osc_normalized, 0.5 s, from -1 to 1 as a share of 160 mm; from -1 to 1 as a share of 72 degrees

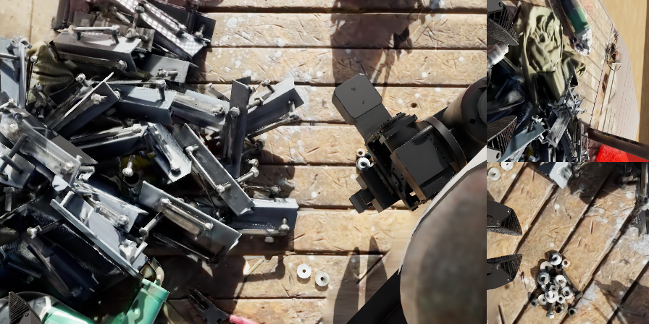R 122 -36 47, 0 0 -100, -21 -98 0, 26. L 375 445 199, 74 -32 -59, -39 -92 2, 92. Camera 152 207 1018, 14 -14 -98, -70 -71 0

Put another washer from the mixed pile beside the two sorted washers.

[0.072, -0.303, 0.033, 0.000, -0.004, -0.078, 0.45, 0.000, 0.000, 0.000, 0.000, 0.000, 0.000, -1.00]
